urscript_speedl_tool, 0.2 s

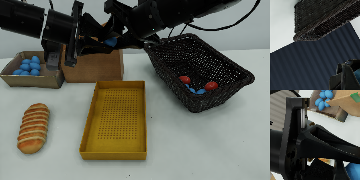R -58 200 390, -79 55 29, 62 70 36, 33. L -66 208 391, 86 45 22, 1 -45 89, 27. Camera 416, -2 66 75, 100 2 0

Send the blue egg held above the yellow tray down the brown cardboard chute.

speedl(in_tool([0.000, -0.001, -0.012, 0.00, 0.02, 0.02]), a=5) # right
rq_move(132) # right
speedl(in_tool([0.001, 0.010, -0.009, 0.00, 0.01, 0.01]), a=5) # left
rq_move(255) # left
